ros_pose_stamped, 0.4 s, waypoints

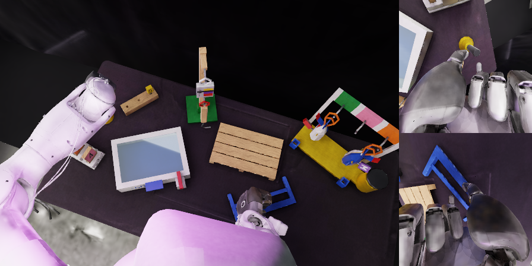R 338 -135 41, 34 -55 -76, -84 -54 2, 36, tips -53 -71 197, -49 -115 197, -27 -77 97, -7 -80 91, 11 -88 81. L 500 471 127, -16 47 -87, 94 33 0, 36, tips -50 72 194, -49 117 195, -27 77 97, -6 80 92, 12 87 83. Camera 179 28 1032, 32 10 -94, 28 -96 0
right_pose: {position: {x: 0.3380, y: -0.1350, z: 0.0413}, orientation: {x: 0.826, y: -0.447, z: 0.298, w: 0.171}}
right_gripper: {position: 0.0357}
right_thumb: {thumb_x: -0.0535, thumb_y: -0.0708, thumb_z: 0.1970}
right_index: {index_x: -0.0489, index_y: -0.1155, index_z: 0.1969}
right_middle: {middle_x: -0.0271, middle_y: -0.0773, middle_z: 0.0965}
right_ring: {ring_x: -0.0066, ring_y: -0.0800, ring_z: 0.0911}
right_little: {little_x: 0.0110, little_y: -0.0880, little_z: 0.0810}
left_pose: {position: {x: 0.5000, y: 0.4712, z: 0.1266}, orientation: {x: -0.559, y: -0.788, z: -0.150, w: 0.208}}
left_gripper: {position: 0.0359}
left_thumb: {thumb_x: -0.0504, thumb_y: 0.0724, thumb_z: 0.1945}
left_index: {index_x: -0.0490, index_y: 0.1166, index_z: 0.1947}
left_middle: {middle_x: -0.0272, middle_y: 0.0771, middle_z: 0.0971}
left_ring: {ring_x: -0.0064, ring_y: 0.0802, ring_z: 0.0922}
left_little: {little_x: 0.0120, little_y: 0.0873, little_z: 0.0831}

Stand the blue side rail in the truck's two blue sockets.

right_pose: {position: {x: 0.3370, y: -0.1349, z: 0.0408}, orientation: {x: 0.827, y: -0.447, z: 0.295, w: 0.171}}
right_gripper: {position: 0.0418}
right_thumb: {thumb_x: -0.0533, thumb_y: -0.0711, thumb_z: 0.1969}
right_index: {index_x: -0.0488, index_y: -0.1153, index_z: 0.1969}
left_pose: {position: {x: 0.5001, y: 0.4711, z: 0.1255}, orientation: {x: -0.559, y: -0.790, z: -0.148, w: 0.203}}
left_gripper: {position: 0.0370}
left_thumb: {thumb_x: -0.0504, thumb_y: 0.0729, thumb_z: 0.1944}
left_index: {index_x: -0.0485, index_y: 0.1154, index_z: 0.1943}
